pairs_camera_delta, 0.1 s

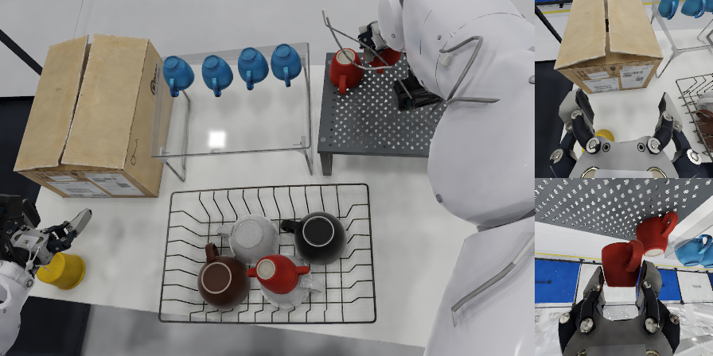R 198 -234 768, 7 -14 99, -97 23 10, 55. L -377 54 824, 22 -69 69, 97 8 -23, 106. Camera 887, -18 -37 -91

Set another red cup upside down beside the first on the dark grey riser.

R: position x=+20 y=+8 z=+43 rotation rx=-0.6 ry=-1.0 rz=-2.8 grip=-24 | L: position x=+0 y=+0 z=+0 grip=+1
